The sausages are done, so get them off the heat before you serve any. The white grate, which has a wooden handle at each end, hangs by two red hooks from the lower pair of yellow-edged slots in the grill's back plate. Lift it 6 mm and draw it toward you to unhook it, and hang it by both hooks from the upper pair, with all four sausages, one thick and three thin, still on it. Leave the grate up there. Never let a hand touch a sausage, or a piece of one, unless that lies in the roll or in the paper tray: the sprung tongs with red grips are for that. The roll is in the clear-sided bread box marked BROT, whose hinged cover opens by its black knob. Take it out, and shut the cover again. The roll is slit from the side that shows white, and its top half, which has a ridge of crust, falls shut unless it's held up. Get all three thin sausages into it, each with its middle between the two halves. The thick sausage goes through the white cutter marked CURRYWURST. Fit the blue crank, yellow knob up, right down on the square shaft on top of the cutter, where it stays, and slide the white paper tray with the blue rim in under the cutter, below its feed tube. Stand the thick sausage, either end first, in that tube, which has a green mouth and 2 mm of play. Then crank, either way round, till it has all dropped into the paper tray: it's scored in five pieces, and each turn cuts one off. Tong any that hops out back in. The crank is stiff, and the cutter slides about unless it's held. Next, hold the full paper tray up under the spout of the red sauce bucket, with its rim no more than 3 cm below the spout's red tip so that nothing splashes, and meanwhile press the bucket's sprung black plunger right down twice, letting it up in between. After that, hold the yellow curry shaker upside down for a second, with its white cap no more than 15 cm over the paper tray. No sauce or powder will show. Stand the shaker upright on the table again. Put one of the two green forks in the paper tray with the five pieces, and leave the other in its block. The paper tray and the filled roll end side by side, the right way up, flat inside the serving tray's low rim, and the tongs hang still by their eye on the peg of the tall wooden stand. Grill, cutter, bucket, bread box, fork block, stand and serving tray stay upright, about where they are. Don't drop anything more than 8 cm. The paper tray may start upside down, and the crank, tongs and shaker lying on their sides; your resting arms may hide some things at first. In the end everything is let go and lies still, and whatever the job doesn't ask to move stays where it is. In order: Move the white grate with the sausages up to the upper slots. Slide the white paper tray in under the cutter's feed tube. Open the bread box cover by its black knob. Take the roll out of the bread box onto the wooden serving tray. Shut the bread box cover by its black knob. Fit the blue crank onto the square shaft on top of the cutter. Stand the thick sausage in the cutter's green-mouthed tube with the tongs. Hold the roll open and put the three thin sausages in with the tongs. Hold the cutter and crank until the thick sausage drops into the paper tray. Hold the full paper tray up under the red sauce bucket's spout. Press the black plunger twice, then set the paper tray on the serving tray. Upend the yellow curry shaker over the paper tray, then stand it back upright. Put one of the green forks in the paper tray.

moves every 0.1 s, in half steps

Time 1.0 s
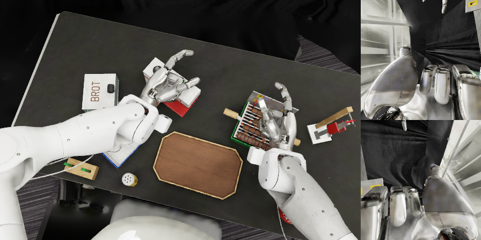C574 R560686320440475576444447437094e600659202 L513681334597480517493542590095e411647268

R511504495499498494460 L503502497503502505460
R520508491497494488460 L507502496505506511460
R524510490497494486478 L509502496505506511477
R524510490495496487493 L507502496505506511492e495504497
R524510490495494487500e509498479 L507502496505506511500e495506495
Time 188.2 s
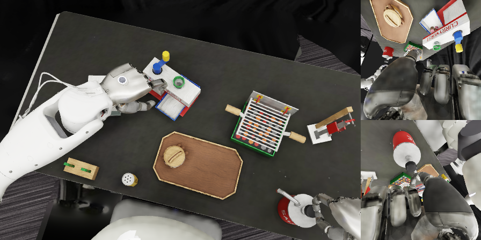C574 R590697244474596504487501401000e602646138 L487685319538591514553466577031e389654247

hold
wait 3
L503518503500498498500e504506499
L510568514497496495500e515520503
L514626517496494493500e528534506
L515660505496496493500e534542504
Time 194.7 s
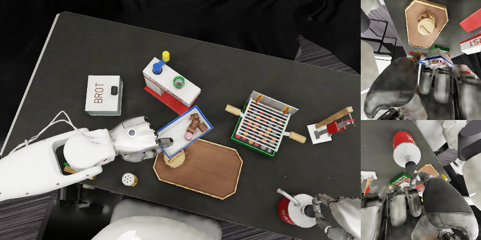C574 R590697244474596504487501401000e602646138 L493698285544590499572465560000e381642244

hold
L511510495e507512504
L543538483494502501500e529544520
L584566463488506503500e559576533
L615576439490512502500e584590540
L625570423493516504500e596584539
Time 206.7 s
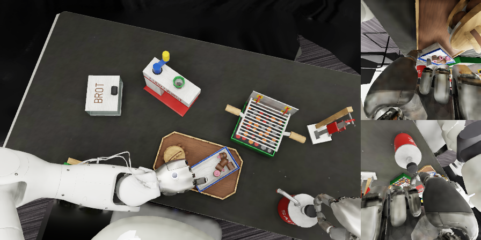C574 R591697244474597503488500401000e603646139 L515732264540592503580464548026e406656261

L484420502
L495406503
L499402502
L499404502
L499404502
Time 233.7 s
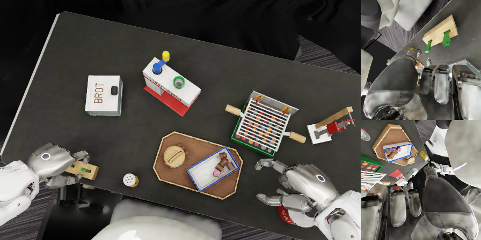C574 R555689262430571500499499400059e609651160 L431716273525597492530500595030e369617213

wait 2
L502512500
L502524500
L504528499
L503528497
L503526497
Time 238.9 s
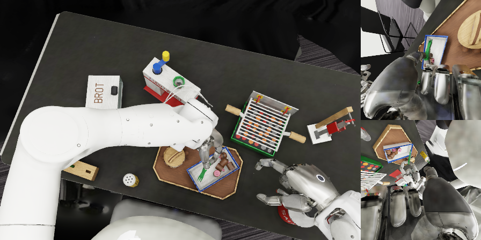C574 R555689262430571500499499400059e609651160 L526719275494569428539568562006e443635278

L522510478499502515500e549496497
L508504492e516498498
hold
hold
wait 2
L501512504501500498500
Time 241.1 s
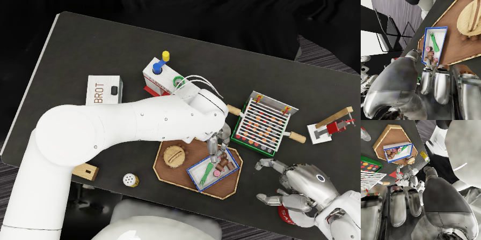C574 R555689262430571500499499400059e609651160 L529714281491571430537567564027e451628278

L454432513e454432507
L456432513e457430502
L478460509
L495492503
hold
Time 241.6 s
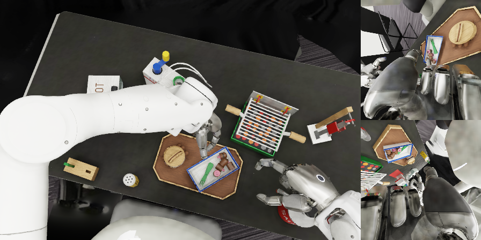C574 R555689262430571500499499400059e609651160 L522704283491571431537567564027e444617278

hold
hold
hold
hold
hold
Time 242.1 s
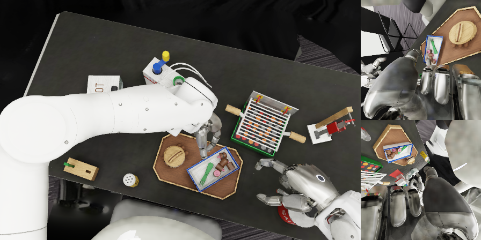C574 R555689262430571500499499400059e609651160 L522704283491571431537567564027e444617278

hold
hold
hold
hold
hold
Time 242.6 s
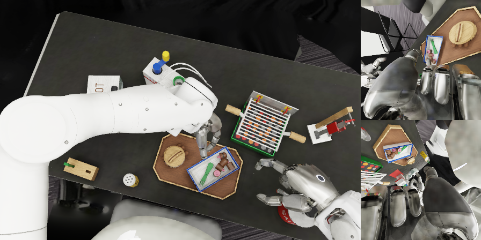C574 R555689262430571500499499400059e609651160 L522704283491571431537567564027e444617278

done
